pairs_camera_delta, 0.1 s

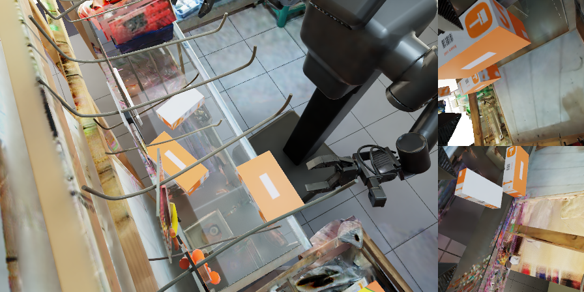R -120 -449 980, -45 86 25, -84 -50 21, 103. L 259 102 894, -98 17 8, -18 -70 -69, 103. Camera 956, 0 -40 -92

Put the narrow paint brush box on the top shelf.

L: position x=+7 y=+16 z=+33 rotation rx=+12.0 ry=-5.2 rz=+2.5
